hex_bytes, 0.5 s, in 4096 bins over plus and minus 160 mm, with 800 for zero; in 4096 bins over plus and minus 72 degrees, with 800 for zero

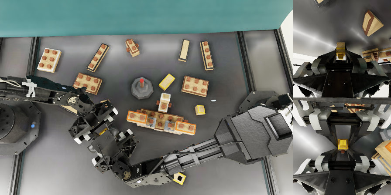R -123 684 59, -46 70 55, 76 -1 65, 30. L -135 659 75, 27 89 -36, 76 4 65, 30. Camera 704, 1 96 29, 100 -1 0

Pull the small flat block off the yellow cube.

8AB7C778381E818815FFF8167D37E781D8077F8FFF
